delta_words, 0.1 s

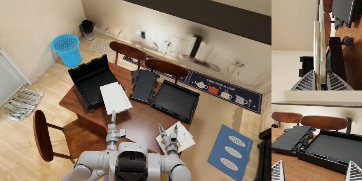R 268 1203 463, 4 38 92, 100 3 -5, 119. L -145 1224 570, -3 9 100, 4 100 -9, 19. Camera 1416, 2 84 54, 100 -2 0

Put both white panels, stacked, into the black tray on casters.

R close 1 L left 20 up 1 away 19 tipnear 1 ccw 4 tipright 1 close 19
